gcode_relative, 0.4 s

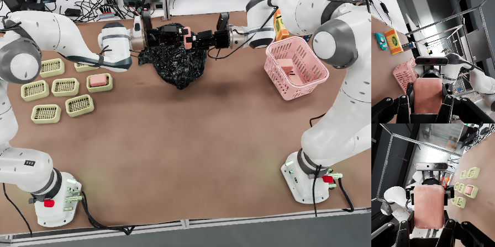R 496 -76 296, -3 100 0, 34 1 -94, 54. L 531 -68 307, 4 -100 0, -34 -2 94, 54. Camera -288 -18 1116, 45 -2 -90, -8 -100 -2

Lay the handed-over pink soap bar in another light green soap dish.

T1 G91 G1 X0.4 Y0.3 Z0.4 A0.2 B-0.5 C0.0 S67.7
T2 G91 G1 X0.2 Y0.2 Z0.8 A-0.2 B0.1 C-0.5 S13.6
